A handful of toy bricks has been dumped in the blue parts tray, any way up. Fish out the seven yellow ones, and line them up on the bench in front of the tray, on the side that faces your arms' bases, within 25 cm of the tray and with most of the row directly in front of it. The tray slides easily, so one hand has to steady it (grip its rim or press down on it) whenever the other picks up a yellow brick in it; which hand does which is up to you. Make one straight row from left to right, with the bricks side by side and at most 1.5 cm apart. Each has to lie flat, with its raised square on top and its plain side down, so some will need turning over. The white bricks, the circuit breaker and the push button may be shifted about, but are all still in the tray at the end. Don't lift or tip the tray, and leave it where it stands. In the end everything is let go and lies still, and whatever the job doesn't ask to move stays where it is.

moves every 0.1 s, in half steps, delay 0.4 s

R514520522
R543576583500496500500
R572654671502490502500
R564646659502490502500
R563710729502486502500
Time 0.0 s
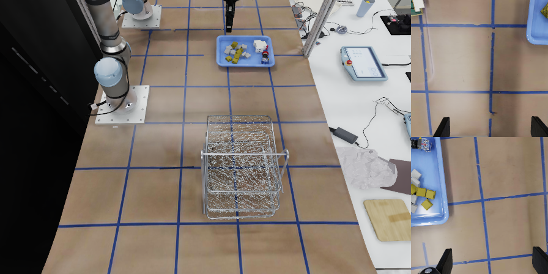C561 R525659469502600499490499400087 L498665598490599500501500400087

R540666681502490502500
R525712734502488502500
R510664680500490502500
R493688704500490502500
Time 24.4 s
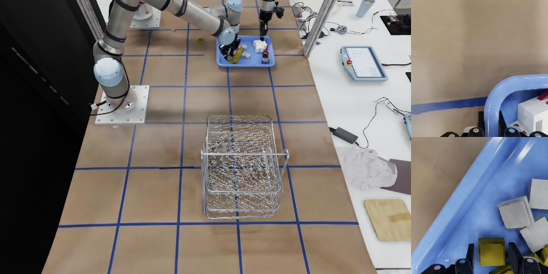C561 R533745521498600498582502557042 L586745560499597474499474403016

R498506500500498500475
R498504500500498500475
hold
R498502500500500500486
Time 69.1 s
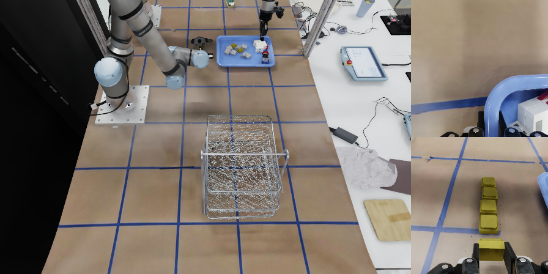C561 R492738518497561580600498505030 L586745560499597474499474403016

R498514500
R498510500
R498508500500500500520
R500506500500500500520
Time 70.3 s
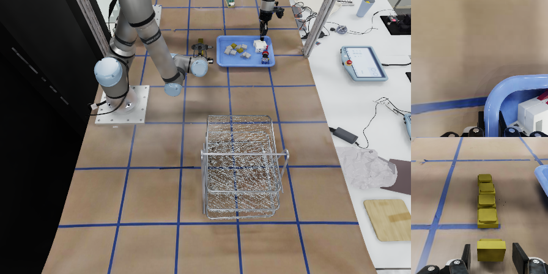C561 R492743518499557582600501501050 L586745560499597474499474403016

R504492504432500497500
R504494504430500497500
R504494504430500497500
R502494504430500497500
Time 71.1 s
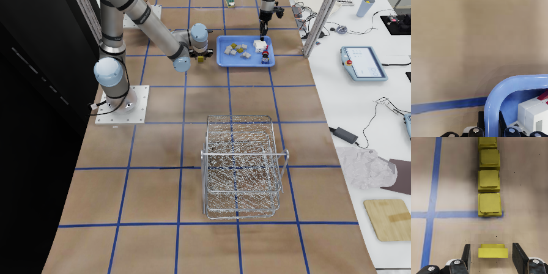C561 R492744518498591542600501501050 L586745560499597474499474403016

R500496504430498497500
R500494504430498497500
R500494504430498497500
R500494504430498497500
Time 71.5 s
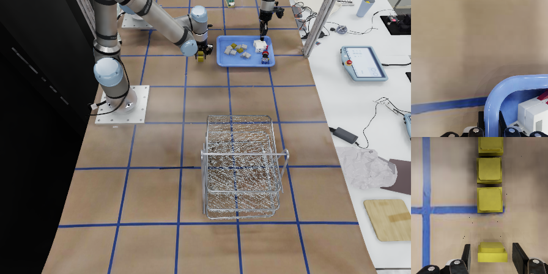C561 R492744518499599514600501501050 L586745560499597474499474403016

R502494504434498497500
R502496504438500497500
R502496504448500499500
R500498504454500499500
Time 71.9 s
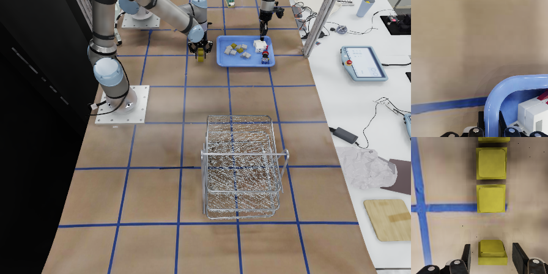C561 R492744519499599485600501501050 L586745560499597474499474403016

R500498504458498499500
R500500504460498499500
R500500504464498498500
R500500504464498498500
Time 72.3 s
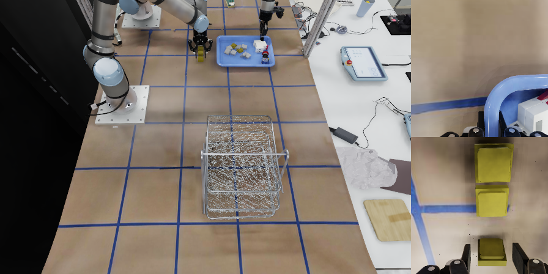C561 R492744519500592460600500500050 L586745560499597474499474403016

R500500504466500498500
R500500504464500498500
R500500504466500498500
R500498504474500500500
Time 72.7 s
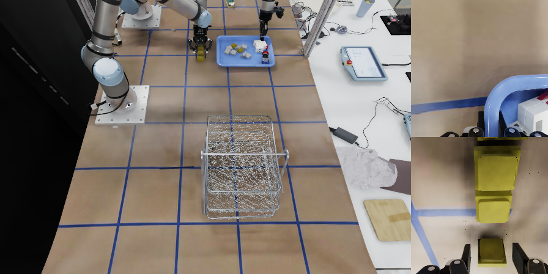C561 R492744519500584445600500501050 L586745560499597474499474403016

R500498504482498500500
R500498504490498500500
R500496502
R500496502
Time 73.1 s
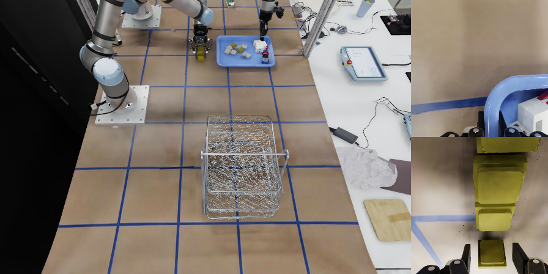C561 R492745519500575434600500500050 L586745560499597474499474403016

R500496502
R500496502
hold
hold
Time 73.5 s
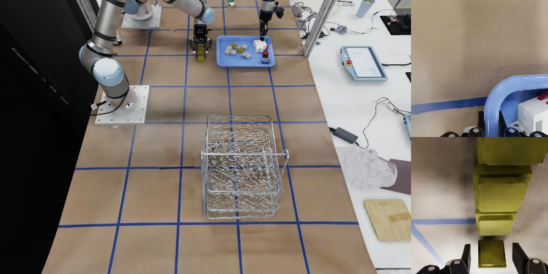C561 R492745519500571430600500501050 L586745560499597474499474403016

hold
hold
R502502498500504500500
R500504494500506500500
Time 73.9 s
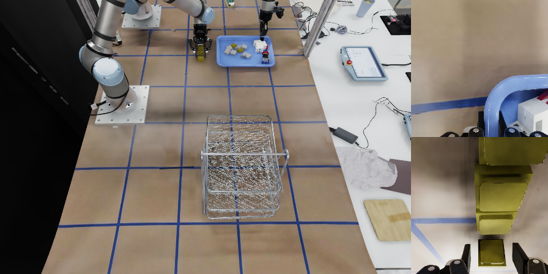C561 R492745519501571429600500501050 L586745560499597474499474403016

R500504494500506500467
R500506494500506500467
R500506494500504500467
R500504496
R500504496500502500481
R500504498500500500487
R500496500516500500487
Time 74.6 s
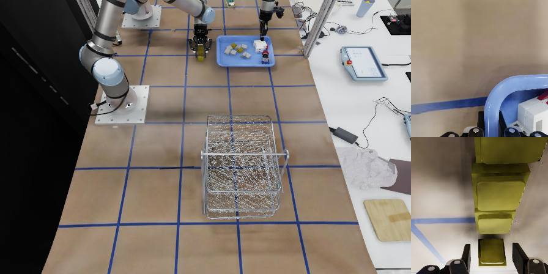C561 R492745519500571429600500499043 L586745560499597474499474403016

R500488502532500502487
R500486504548500501490
R500486506556500501490
R500488508562498499490
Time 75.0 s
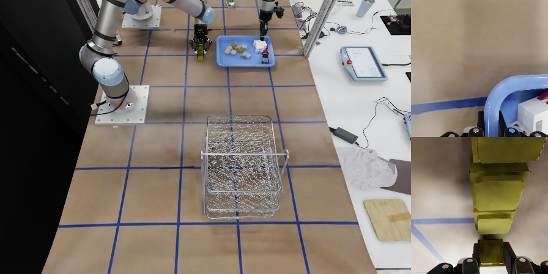C561 R492745519500571429600500499030 L586745560499597474499474403016

R502490508564498499490
R500492508566498499490
R502492508566498499490
R502494508566498499490
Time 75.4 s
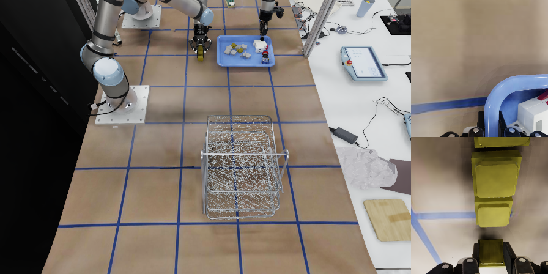C561 R492744519499581442600501499030 L586745560499597474499474403016

R502494508566498499490
R500494508564498499490
R500492508564500499490
R500492508564500499490
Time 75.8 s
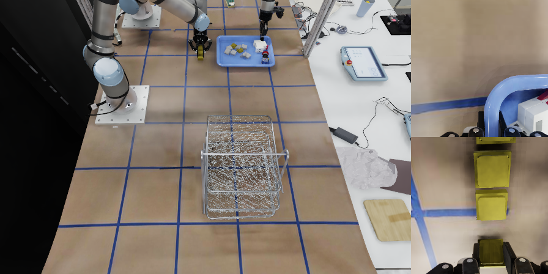C561 R492743520499594466600501499030 L586745560499597474499474403016

R500492508566500499490
R502492508566498499490
R502492508566498497490
R502494508566498497490
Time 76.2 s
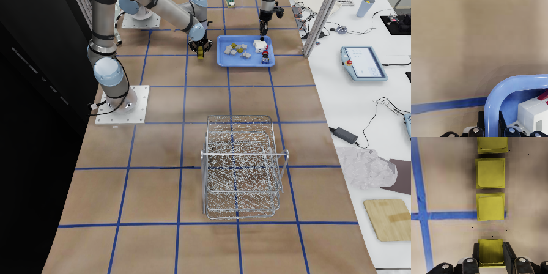C561 R492743521499600493600501500030 L586745560499597474499474403016

R500496508566500497490
R500498508566500499490
R500500508566500499490
R500502506566500499490
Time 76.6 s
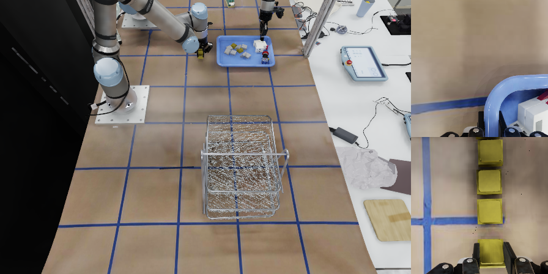C561 R492743522498598520600502500030 L586745560499597474499474403016

R500504506566498499490
R500508504556500499490
R500514504546500499490
R500514502532500500490
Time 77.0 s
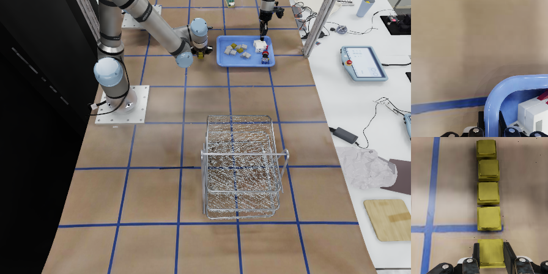C561 R492743523499589546600501501030 L586745560499597474499474403016

R500514500520500500490
R500510500510500500490
R500508500
R500506500502500500514
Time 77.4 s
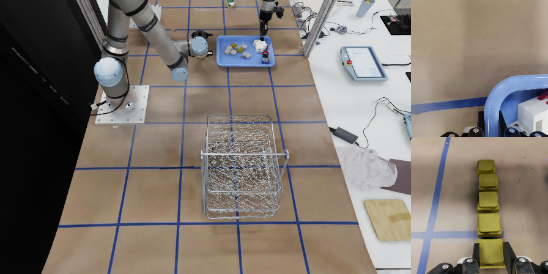C561 R492744524499575566600501501030 L586745560499597474499474403016

R498506500500500500512
R498506498500500500512
R498506498500500500512
R498492500500500500506
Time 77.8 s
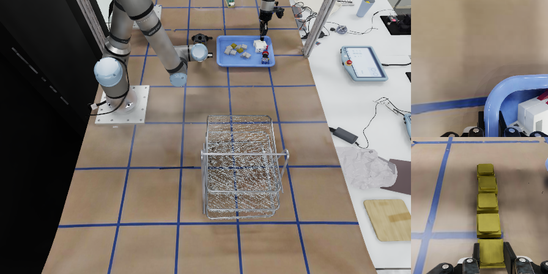C561 R492745524499571571600500501030 L586745560499597474499474403016

R500478500
R500478500
R500468500490488494500
R500464498478476488500
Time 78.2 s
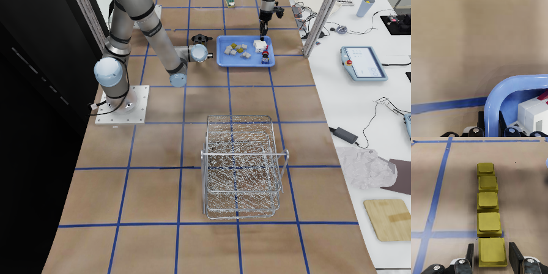C561 R492746524499571571600500501042 L586745560499597474499474403016

R500470498478476488500
R498464498472470486500
R498460498468464484500
R500468500474472486500
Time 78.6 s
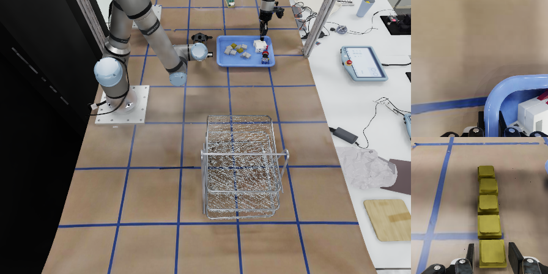C561 R492744524499571571600501501042 L586745560499597474499474403016

R500464500470466484500
R500460498468464482500
R500468498474470486500
R500474500480478490500
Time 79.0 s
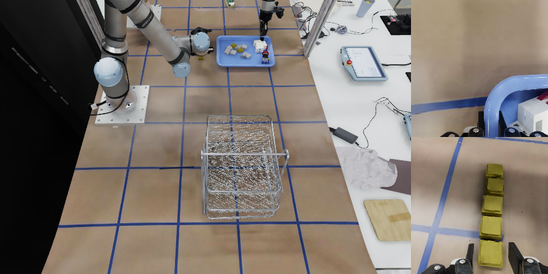C561 R492740524495579561599496514042 L586745560499597474499474403016

R500484500488488494500
R500490500494494496500
R500494502
R500494502
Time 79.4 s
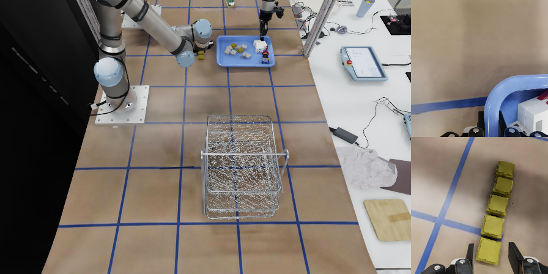C561 R492736523492586550596492528042 L586745560499597474499474403016

R500496502
hold
hold
hold
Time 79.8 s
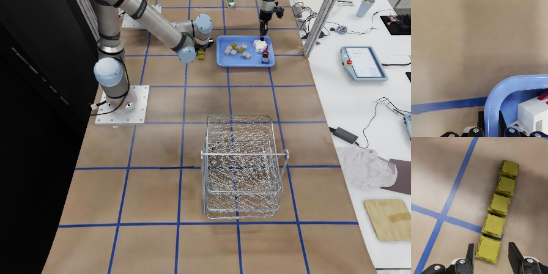C561 R492735523492588547594492532042 L586745560499597474499474403016

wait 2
R508502500500498500500
R526502502494494498500
R554502507488486494500
R586504513478478490500
R618504520470470486500
R644502530462462483500
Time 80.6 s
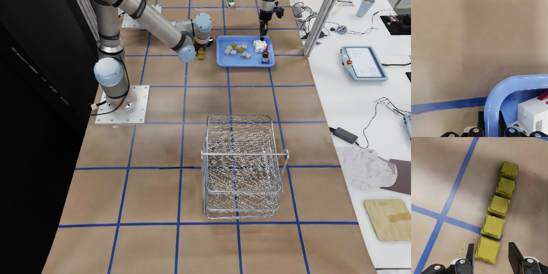C561 R492734524492588546594491533042 L586745560499597474499474403016

R665498542456454479500
R675492552454450477500
R677486564450446477500
R671480572450446477500
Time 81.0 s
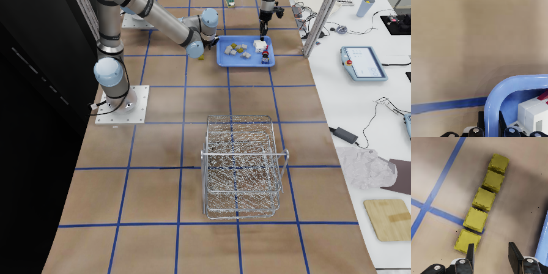C561 R501734525492592539591490541042 L586745560499597474499474403016

R659476576452448477500
R641474576454450479500
R619474572460456481500
R595476563466464484500
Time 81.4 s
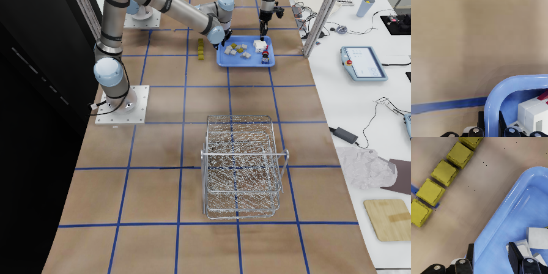C561 R522733530496598519580492560042 L586745560499597474499474403016

R567482547474472488500
R542490531484482492500
R522496518490490496500
R510500508494494498500
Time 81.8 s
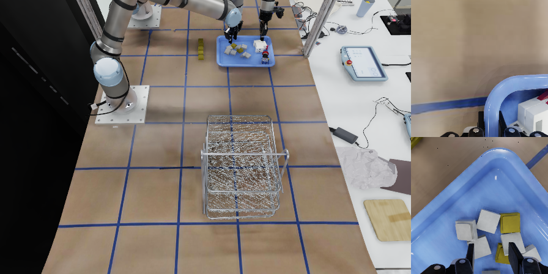C561 R540730539503600500565498576042 L586745560499597474499474403016

R504502504
R502504502
R500504500
R500504500
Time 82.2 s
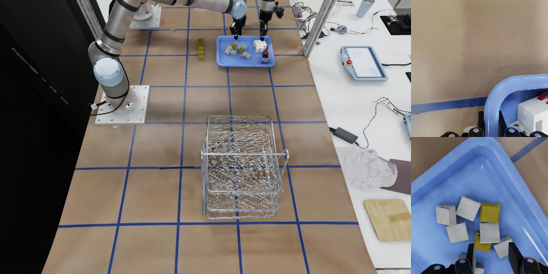C561 R546728544508599493558502581042 L586745560499597474499474403016

hold
hold
hold
hold
